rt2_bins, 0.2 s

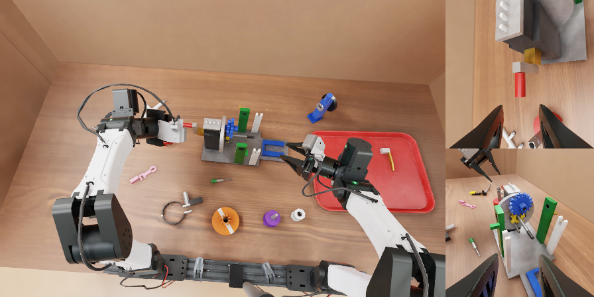R 340 -121 182, 44 86 -27, 89 -45 5, 40. L 406 222 162, 48 -52 -70, -82 1 -57, 36. Camera 36 57 868, 40 1 -92, 7 -100 2

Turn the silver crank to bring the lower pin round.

0 122 121 129 132 125 120 144 128 128 128 128 128 128 156
